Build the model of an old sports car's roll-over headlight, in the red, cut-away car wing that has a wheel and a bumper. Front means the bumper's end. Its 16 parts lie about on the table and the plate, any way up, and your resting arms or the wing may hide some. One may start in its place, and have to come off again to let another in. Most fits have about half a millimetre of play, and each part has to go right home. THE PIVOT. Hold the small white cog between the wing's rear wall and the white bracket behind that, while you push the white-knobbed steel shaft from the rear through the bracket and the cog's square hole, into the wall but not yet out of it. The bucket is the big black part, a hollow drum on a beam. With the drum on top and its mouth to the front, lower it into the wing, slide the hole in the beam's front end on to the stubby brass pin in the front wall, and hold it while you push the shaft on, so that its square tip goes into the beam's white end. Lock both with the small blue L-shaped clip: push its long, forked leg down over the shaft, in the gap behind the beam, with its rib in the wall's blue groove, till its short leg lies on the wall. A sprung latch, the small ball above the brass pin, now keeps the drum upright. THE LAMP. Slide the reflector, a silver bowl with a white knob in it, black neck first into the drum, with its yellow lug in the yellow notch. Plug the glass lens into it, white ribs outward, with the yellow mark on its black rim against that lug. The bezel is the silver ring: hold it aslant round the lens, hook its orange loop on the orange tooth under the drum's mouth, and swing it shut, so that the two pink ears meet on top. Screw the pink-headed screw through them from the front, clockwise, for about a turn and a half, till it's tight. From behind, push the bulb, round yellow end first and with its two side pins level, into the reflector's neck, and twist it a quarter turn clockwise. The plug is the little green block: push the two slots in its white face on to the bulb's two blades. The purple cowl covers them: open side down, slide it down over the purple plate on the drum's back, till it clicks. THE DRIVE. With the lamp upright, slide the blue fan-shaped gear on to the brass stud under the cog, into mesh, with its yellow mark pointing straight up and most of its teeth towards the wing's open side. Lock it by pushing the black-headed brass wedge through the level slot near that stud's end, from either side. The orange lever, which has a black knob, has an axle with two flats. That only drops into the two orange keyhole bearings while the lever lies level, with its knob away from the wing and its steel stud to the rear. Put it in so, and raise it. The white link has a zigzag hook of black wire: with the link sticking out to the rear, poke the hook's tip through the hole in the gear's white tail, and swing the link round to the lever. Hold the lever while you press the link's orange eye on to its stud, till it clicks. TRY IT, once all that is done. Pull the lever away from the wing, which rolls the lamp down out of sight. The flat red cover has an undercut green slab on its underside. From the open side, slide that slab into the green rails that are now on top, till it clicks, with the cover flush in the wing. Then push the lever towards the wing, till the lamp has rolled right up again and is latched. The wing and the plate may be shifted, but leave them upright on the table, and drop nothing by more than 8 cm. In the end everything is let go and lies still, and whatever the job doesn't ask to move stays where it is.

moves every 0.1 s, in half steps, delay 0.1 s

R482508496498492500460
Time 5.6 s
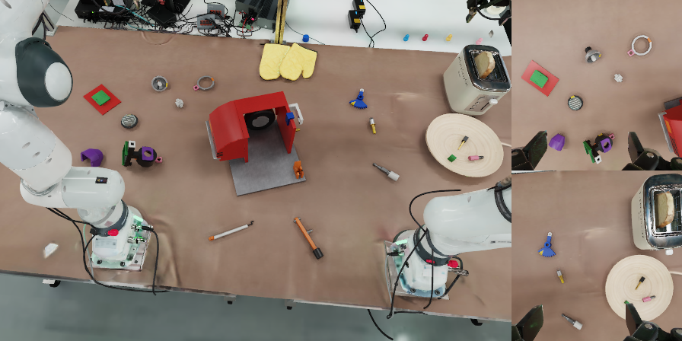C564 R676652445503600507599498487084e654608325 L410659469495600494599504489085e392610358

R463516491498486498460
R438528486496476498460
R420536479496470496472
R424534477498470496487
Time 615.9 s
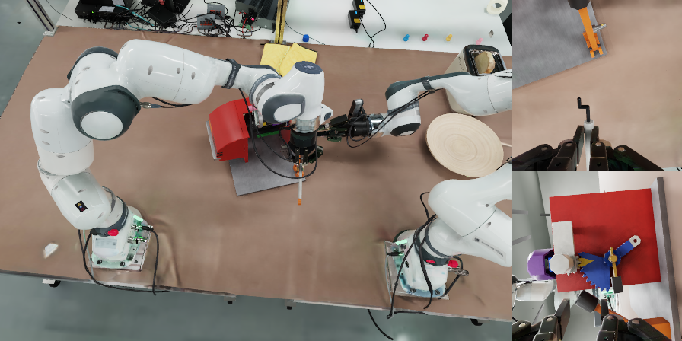C564 R569740411401505488506600496033e690643365 L548723365506595470599491492009e431623358

R572506453499468464500 L539476555492462501491
R586502472501468466500 L540476559490462501491
R595496487503468466500 L540476561490460501491
R594492497503468468500 L538476559490462501491
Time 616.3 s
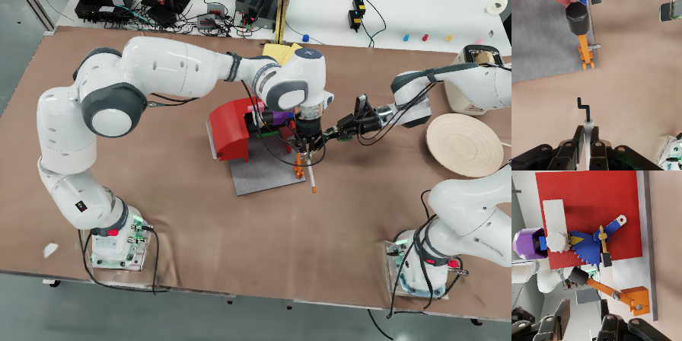C564 R578739406405519473520598498033e684634360 L554720373513594469599491511009e433625361

R590474518505470469500 L538476563490460501491
R583458528507472469500 L536476565490460501491
R577448533509472469500 L536476565490460501491
R566436536509472471500 L534478567490460501491
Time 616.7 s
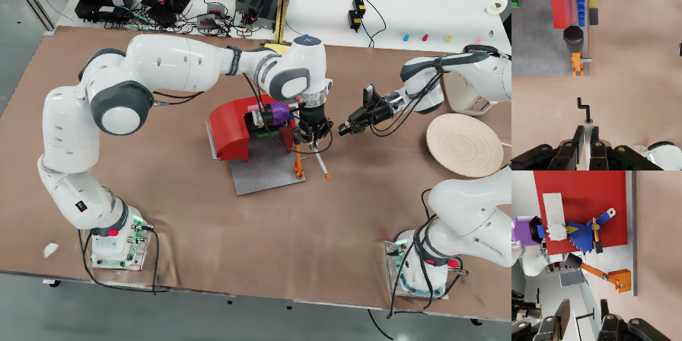C564 R589736409412529462530595504033e682630357 L559717382519593469595491529009e435628364

R556428537509474471500 L534478567488462501491
R546422540508476473500 L532478567488462501491
R533442527506480477500 L525484552490470501491
R520438524508482477500 L523484552490470501491
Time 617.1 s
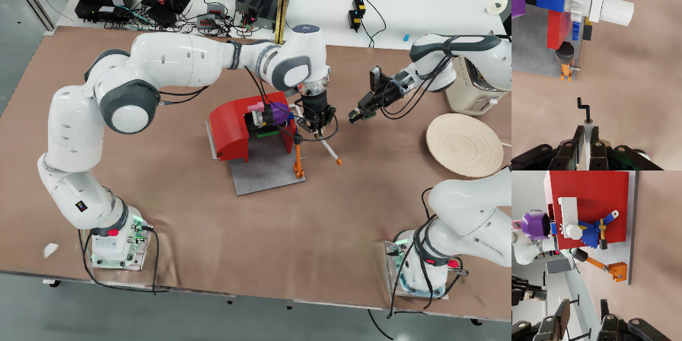C564 R596725416419537455536592511033e678626355 L564715391525592470589491546009e437631366

R514432521508480477500e451472487 L523482552490468499491
R510420523508480475500 L526478560488464499491
R510432519508482477500 L521482552490472499491
R507428515510482475500 L521482556490470499491
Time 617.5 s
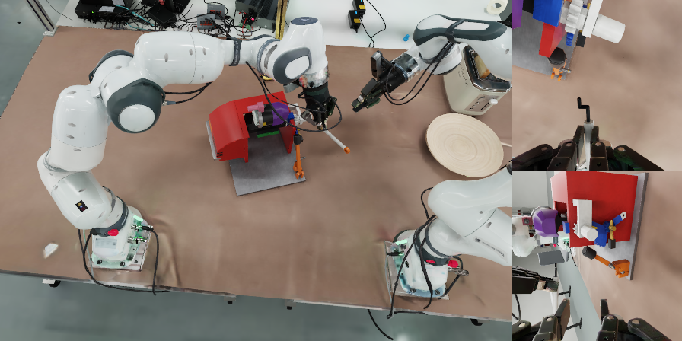C564 R597715420424542451539590517033e675624354 L567713398529591470581493558009e439633368

R505424512510482477500 L524482560490468499491
R503414510510480475500 L524480566488464499491
R503430508508484477500 L519482554490470499491
R496426502512482475500 L522480560490468497491
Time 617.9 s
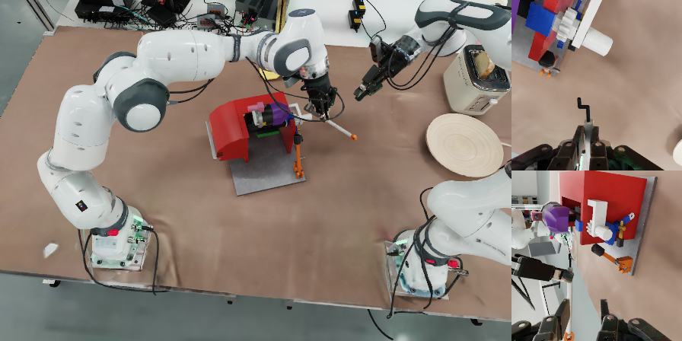C564 R596704423430548447543587524033e671622353 L570711405534590471572495569009e440636370

R492424497514478475500 L522478566488464497491
R489424493516476472500 L522476568488464497491
R485434485521470468500 L523480572488462497491
R484448479525468468500 L522484568490466497491
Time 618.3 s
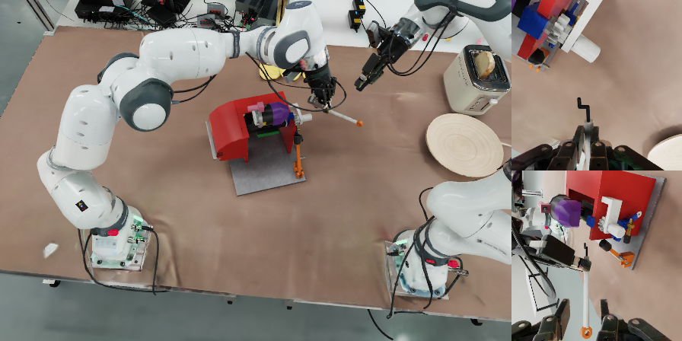C564 R594694423439556444545583533033e667621352 L572708413539588473561497579009e441639373

R488464479521474470500 L517490553492472497491
R497490484516482476500 L513492537494482497491
R507510489512490481500 L508494523496488496491
R516520495508492483500 L508492517496490496491
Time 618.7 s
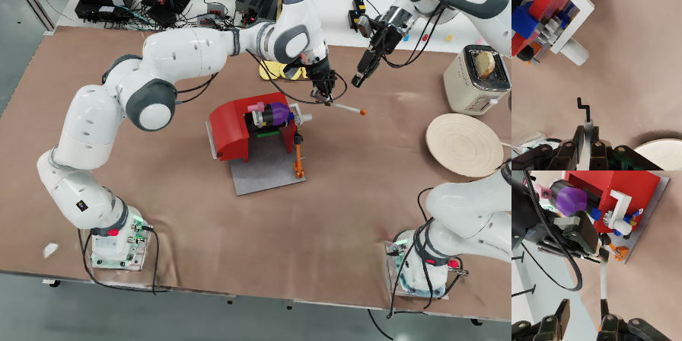C564 R590689420452566442548575547033e662619351 L574708419542587474553499585009e442641374

R516526497509494485500 L505492516496492498491
R512528497509494487500 L503492516498492498491
R508528497509494489500 L503492516498492498491
R506530499509494489500 L503494516498492498491
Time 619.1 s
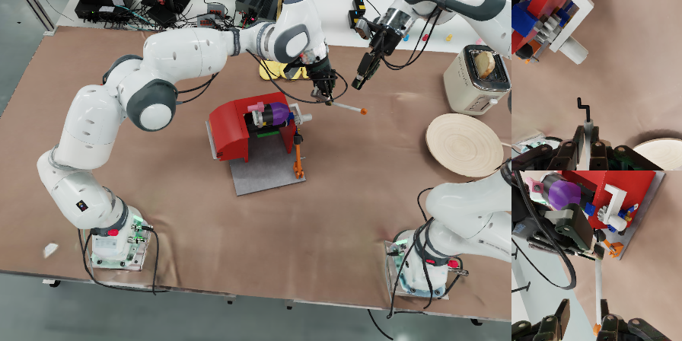C564 R591691420455568442549573547033e662619350 L575708419542587474552500585009e442642374

R506528499511492489500 L503494514498494498491
R506522501509494491500 L503494514498494498491
R506516501509494493500 L503494514498494498491
R506512503509496493500 L503494514498494498491
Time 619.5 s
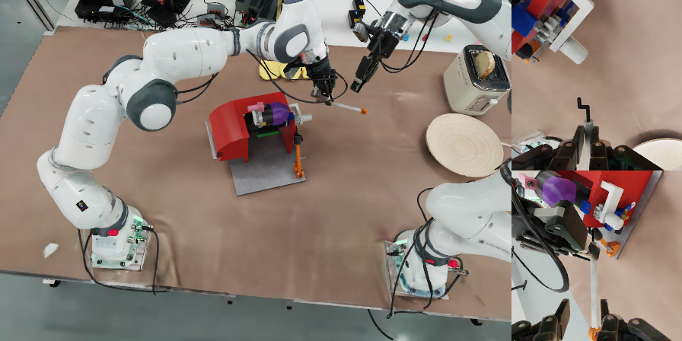C564 R591694419456569442549572549033e661619350 L575708419542587474552500585009e442642374

R508512503509496493500 L503494514498494498491
R508510503507496493500 L503494514498494498491
R508510503507496493500 L501496514498494498491
R508510503507496491500 L501496510
